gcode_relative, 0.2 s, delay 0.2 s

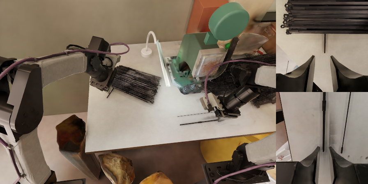R 205 -328 23, -4 39 -92, 100 4 -3, 17. L 382 129 52, 33 -21 -92, -53 -85 0, 30. Camera -73 37 658, 57 -6 -82, -11 -99 0

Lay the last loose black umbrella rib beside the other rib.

T1 G91 G1 X-4.1 Y15.3 Z5.2 A0.3 B-0.1 C-5.9 S18.1
T2 G91 G1 X0.0 Y0.0 Z0.0 A0.0 B0.0 C0.0 S30.0
